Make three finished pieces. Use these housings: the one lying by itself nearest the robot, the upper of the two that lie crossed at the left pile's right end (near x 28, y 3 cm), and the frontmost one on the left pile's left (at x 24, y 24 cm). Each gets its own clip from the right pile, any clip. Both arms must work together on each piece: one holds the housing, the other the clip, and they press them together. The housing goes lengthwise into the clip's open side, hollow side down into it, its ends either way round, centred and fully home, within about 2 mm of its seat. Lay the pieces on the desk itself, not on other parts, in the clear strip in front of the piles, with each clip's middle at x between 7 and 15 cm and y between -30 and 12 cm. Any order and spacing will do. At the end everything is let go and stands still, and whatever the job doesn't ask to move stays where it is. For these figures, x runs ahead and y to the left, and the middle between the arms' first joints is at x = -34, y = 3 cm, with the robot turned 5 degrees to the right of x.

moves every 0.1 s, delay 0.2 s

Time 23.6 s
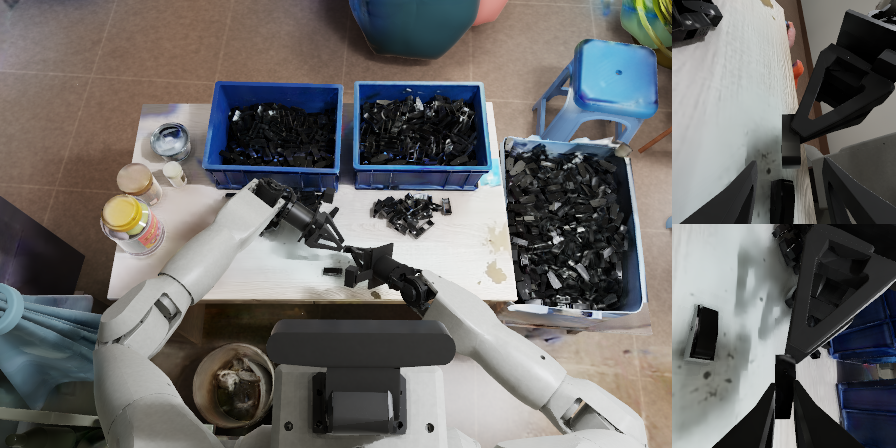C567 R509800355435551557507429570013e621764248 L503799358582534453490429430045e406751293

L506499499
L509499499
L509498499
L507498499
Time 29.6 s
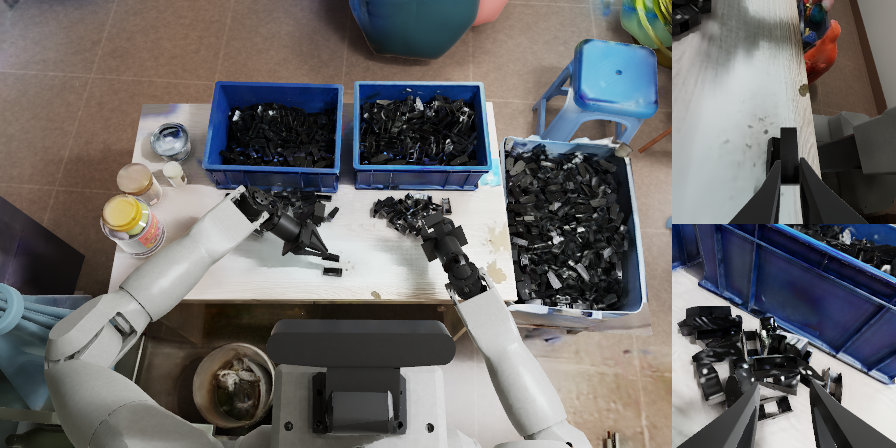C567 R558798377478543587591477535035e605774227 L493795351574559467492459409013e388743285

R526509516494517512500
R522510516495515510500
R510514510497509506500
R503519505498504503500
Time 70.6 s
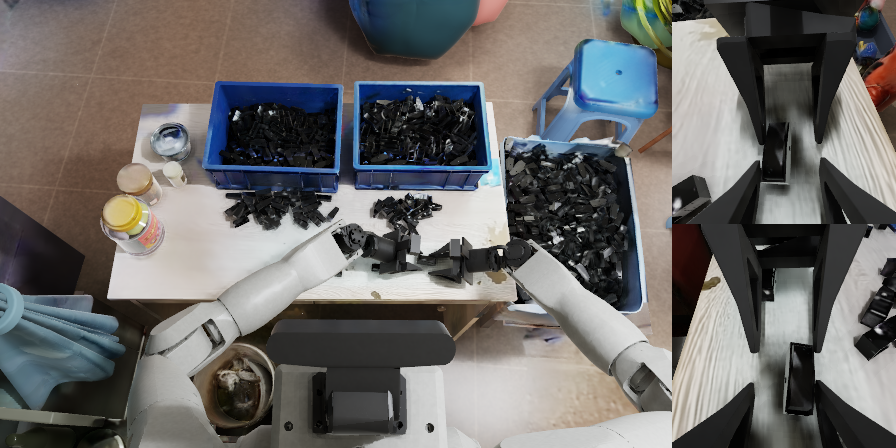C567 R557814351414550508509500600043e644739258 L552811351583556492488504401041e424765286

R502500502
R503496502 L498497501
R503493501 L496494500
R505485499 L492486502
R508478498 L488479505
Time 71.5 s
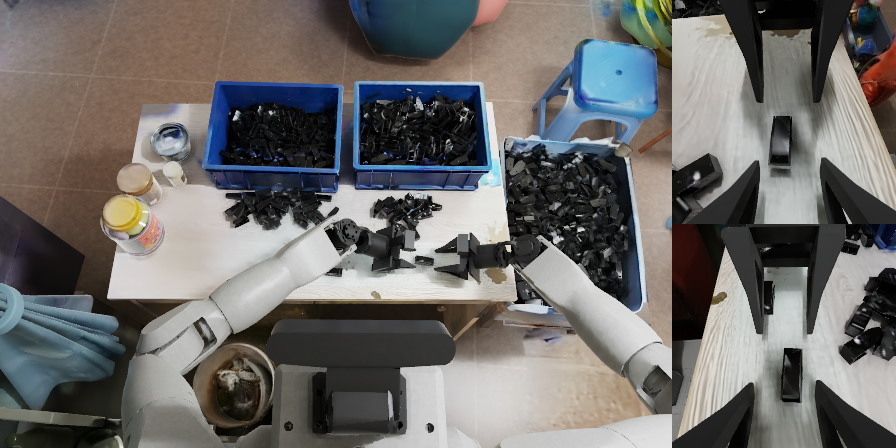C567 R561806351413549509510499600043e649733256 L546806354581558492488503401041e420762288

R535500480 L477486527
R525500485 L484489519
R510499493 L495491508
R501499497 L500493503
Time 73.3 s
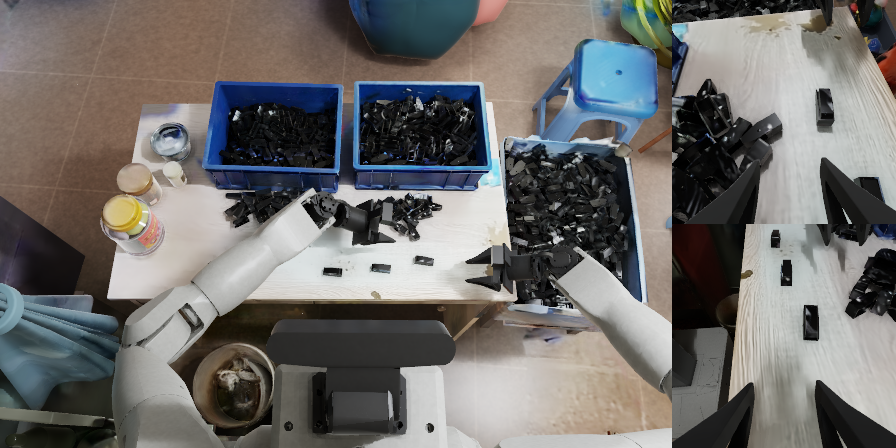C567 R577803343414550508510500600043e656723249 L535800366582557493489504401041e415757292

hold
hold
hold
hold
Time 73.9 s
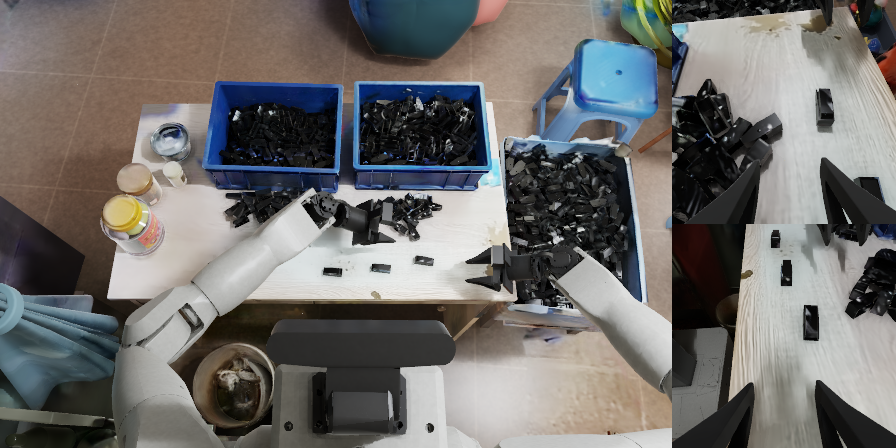C567 R577803343414550508510500600043e656723249 L535800366582557493489504401041e415757292

done
